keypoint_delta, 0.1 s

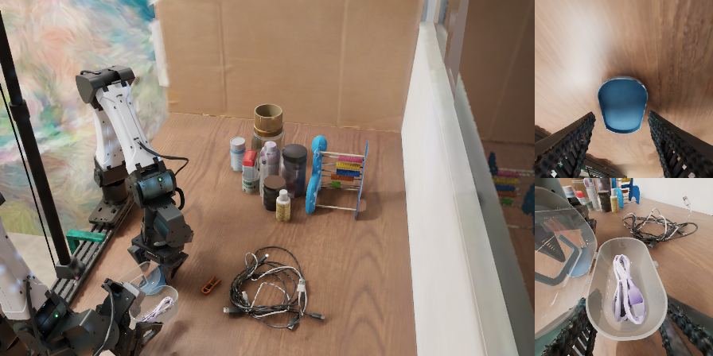R -243 853 682, 57 45 69, 77 1 -64, 56. L -251 890 847, -9 99 -12, 85 2 -52, 66. Camera 914, 0 59 81, 100 0 0

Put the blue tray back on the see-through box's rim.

R500500500508500493492500507 L501508499502500497494499502
